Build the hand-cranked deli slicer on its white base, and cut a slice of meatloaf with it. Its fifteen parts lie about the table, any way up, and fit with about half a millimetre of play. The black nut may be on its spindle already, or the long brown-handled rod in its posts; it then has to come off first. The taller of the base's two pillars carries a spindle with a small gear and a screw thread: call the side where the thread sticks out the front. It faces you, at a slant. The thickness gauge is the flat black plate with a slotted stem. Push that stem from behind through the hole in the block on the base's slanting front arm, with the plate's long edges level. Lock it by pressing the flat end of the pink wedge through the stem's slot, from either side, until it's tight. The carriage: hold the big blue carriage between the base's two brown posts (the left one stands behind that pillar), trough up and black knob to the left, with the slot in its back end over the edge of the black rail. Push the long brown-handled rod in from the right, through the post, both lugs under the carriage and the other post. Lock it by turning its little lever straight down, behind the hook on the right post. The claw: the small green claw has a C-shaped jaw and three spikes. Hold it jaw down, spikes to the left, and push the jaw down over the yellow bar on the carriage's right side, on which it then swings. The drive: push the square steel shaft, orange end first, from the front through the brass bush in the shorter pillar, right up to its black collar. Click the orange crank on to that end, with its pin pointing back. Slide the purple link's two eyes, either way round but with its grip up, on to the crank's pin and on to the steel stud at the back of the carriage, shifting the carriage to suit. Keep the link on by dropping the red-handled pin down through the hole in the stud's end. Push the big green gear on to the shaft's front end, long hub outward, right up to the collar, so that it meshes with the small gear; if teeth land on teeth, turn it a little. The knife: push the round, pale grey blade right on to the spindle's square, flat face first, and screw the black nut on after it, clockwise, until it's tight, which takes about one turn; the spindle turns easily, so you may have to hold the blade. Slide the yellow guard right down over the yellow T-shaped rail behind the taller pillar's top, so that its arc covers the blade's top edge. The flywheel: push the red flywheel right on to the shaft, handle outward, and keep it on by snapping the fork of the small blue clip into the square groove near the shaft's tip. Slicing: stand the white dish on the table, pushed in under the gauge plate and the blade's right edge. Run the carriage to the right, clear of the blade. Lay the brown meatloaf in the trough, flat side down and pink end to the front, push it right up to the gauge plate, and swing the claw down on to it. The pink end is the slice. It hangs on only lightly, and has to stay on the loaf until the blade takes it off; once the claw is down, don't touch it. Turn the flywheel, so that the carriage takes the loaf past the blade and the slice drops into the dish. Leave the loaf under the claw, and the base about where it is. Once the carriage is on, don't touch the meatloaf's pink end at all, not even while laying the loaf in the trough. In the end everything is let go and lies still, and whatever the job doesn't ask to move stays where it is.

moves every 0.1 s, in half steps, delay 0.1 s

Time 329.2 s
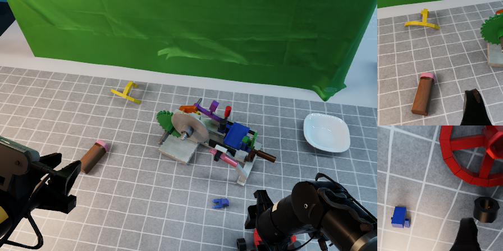C555 R535648285477597497513500401042 L448604308528553580593505464035

L502514489493500497500
L503514491493498495500
L501514492493498495500
L501514492493498495500
L503514491493498497500
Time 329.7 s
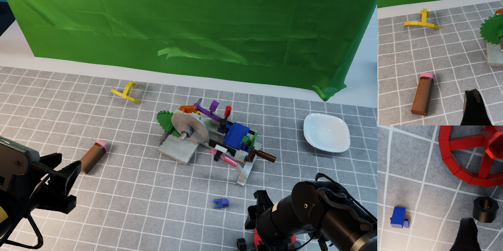C555 R535648285477597497513500401042 L448604308528553580593505464035

L502514489493500497500
L501514492493498495500
L501514492493500497500
L503514491493500495500
L503514491493500495500
